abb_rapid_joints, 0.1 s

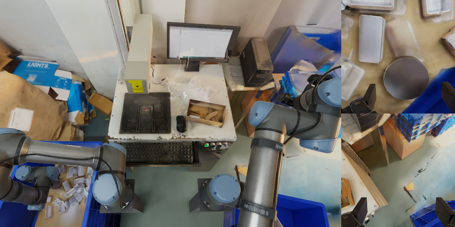R joints -109 -54 -113 -75 82 16, 269 -519 416, 39 -28 -88, -60 -80 -1, 87. L joints 2 -153 -112 -6 90 228, 118 773 -292, 0 0 -100, -68 73 0, 86. Camera -129 -2 1048, 51 -2 -86, -1 -100 2
T_ROB_R: MoveAbsJ [-108.5,-54.0,-112.6,-75.5,82.0,15.7], vmax, fine, tool0;
T_ROB_R: g_MoveTo 87.5;
T_ROB_L: MoveAbsJ [1.9,-152.7,-111.5,-6.1,90.1,228.1], vmax, fine, tool0;
T_ROB_L: g_MoveTo 85.8;

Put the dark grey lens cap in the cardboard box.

T_ROB_R: g_MoveTo 87.6;
T_ROB_L: MoveAbsJ [1.8,-154.4,-110.7,-5.3,90.1,228.1], vmax, fine, tool0;
T_ROB_L: g_MoveTo 86.1;
